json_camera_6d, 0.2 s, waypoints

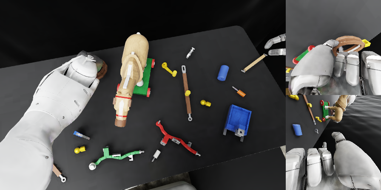R 384 -134 558, -87 18 46, -32 50 -80, 40, tips -43 -76 196, -40 -125 196, -18 -80 94, 2 -81 88, 23 -81 82. L -198 -80 756, -29 31 91, 5 -94 33, 8, tips -35 91 189, -36 107 191, -17 77 97, 3 78 91, 24 78 85. Camera 727, 0 -34 -94
{"right": {"position": [0.384, -0.134, 0.558], "rotation": [0.372, 0.846, 0.383, -0.320, 0.504, -0.802], "gripper": 0.040, "thumb": [-0.043, -0.076, 0.196], "index": [-0.040, -0.125, 0.196], "middle": [-0.018, -0.080, 0.094], "ring": [0.002, -0.081, 0.088], "little": [0.023, -0.081, 0.082]}, "left": {"position": [-0.198, -0.080, 0.756], "rotation": [-0.955, -0.139, -0.260, 0.046, -0.941, 0.334], "gripper": 0.008, "thumb": [-0.035, 0.091, 0.189], "index": [-0.036, 0.107, 0.191], "middle": [-0.017, 0.077, 0.097], "ring": [0.003, 0.078, 0.091], "little": [0.024, 0.078, 0.085]}}

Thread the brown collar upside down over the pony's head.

{"right": {"position": [0.384, -0.134, 0.557], "rotation": [0.372, 0.846, 0.382, -0.320, 0.503, -0.803], "gripper": 0.040, "thumb": [-0.043, -0.076, 0.196], "index": [-0.040, -0.125, 0.196], "middle": [-0.018, -0.080, 0.094], "ring": [0.002, -0.081, 0.088], "little": [0.023, -0.081, 0.082]}, "left": {"position": [-0.201, -0.090, 0.736], "rotation": [-0.956, -0.132, -0.263, 0.040, -0.944, 0.328], "gripper": 0.000, "thumb": [-0.035, 0.091, 0.190], "index": [-0.036, 0.107, 0.191], "middle": [-0.017, 0.077, 0.097], "ring": [0.003, 0.078, 0.091], "little": [0.024, 0.078, 0.085]}}
